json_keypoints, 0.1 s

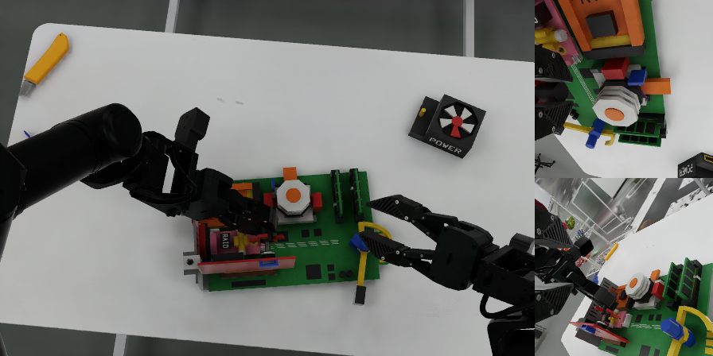R 376 -91 233, 39 81 -44, -83 10 -54, 41. L 390 69 82, -13 -72 -69, 11 -70 71, 22. Camera 128 38 1158, 31 3 -95, 10 -99 0
{"right": {"points": [329.5, -188.5, 285.4, 401.0, -94.1, 249.5, 350.6, -87.9, 216.5]}, "left": {"points": [405.0, 154.9, 164.1, 392.3, 54.3, 96.6, 387.7, 83.4, 67.0]}}

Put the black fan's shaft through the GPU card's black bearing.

{"right": {"points": [329.4, -188.6, 285.3, 401.6, -94.3, 249.8, 349.9, -87.9, 216.0]}, "left": {"points": [397.3, 154.1, 163.2, 383.1, 57.8, 91.5, 379.8, 78.7, 70.3]}}
